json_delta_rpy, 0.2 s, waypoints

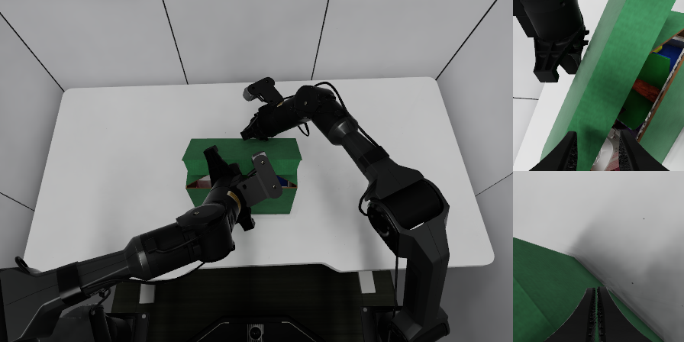R 433 8 177, 20 58 -79, 62 -70 -36, 0. L 276 29 272, 70 -13 -70, -68 -41 -60, 27. Camera 1 -1 880, 42 -1 -91, -1 -100 0

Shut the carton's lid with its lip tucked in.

{"left": {"position": {"x": 4.0, "y": 3.2, "z": 4.9}, "rotation": {"roll": 9.2, "pitch": -0.4, "yaw": -6.9}, "grip": 0.28}}
